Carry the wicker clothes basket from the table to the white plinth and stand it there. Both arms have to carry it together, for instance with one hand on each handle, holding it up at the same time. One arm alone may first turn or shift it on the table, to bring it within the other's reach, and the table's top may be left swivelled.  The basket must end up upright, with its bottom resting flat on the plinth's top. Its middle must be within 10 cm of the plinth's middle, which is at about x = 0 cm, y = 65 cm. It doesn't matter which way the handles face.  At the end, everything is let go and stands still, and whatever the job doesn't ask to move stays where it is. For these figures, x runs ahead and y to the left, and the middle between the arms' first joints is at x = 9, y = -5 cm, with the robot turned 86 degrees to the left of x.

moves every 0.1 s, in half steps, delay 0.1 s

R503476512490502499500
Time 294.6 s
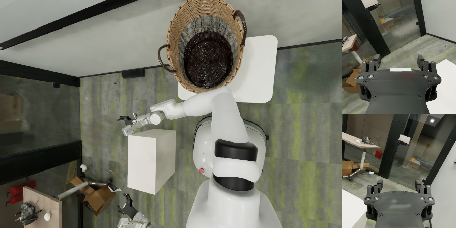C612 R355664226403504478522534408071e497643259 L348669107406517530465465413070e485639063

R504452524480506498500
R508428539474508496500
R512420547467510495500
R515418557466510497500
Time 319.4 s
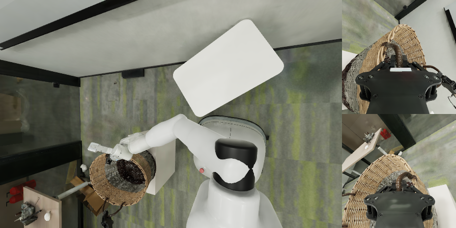C612 R328665174416543467502441419012e456634231 L328658090429542556493575434012e455611055

R497500494 L500512496
R497496494 L500508496
R497492494 L500504496
R497490494
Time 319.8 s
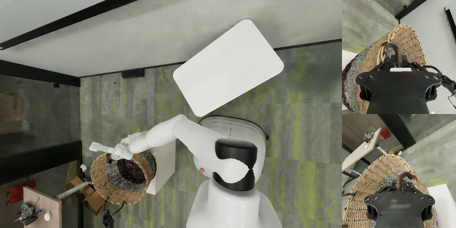C612 R328666174416543467502441419012e456634231 L328659090429542556493575434012e454611056

R497490494
R497490494
R498490496
R498492496
R498492496
R498492496
R498492496
R500494496
R500494498
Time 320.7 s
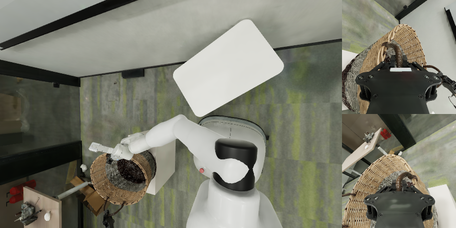C612 R327666173416543467502441419012e456634231 L328660090429542556493575434012e454611056

R500496498
R500496498
R500496498
R500496498
R500496498
R500496498
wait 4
R500500498500498500521 L500500502500500500521
R500500498500498500521 L500500502500500500521
R502504502500500498517 L502498504500500502517
R505514506
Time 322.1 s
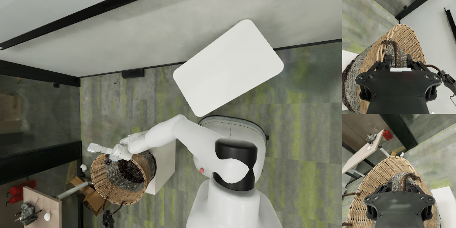C612 R327663172416541465504441420030e456634231 L327659090428542556493575434029e454611056

R505516506 L502506498
R505518506 L502506496
R505518506 L502504496
R519508512502500496527 L515494489500500498527
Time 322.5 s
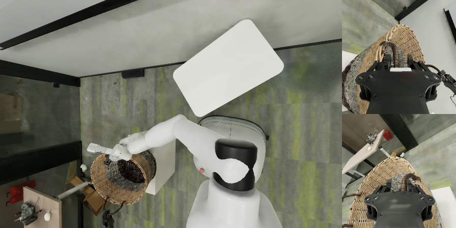C612 R327663172416541465504440420032e456634231 L328659090428541556493575434031e455611055

R534496517502500498527 L528484477500500498527
R553470525502500500524 L545464462498500500524
R567458530502500498510 L556452457498500500511
R567446532500500498510 L558440456498500498510
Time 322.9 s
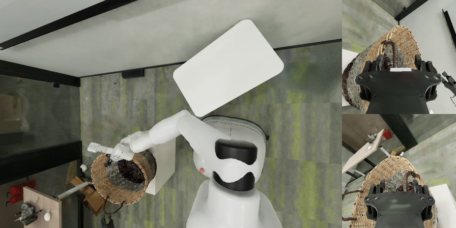C612 R334658175416542465504441419062e461637236 L334653085428541555493575435061e461609049

R563440528500500500506 L557438461498502498506
R536466519 L532462477
R513496509 L511492491
R505514506 L504508504
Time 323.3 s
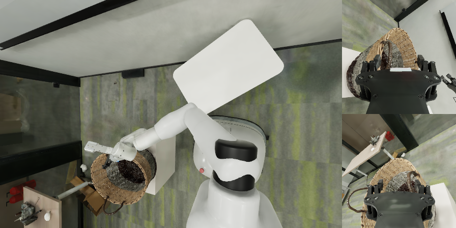C612 R344647179416541465505440420069e467639243 L342642079428542555492575434069e470603041

R503512506 L504506502
R503510506 L504506500
R503512506 L502506498
R501512506 L502506496
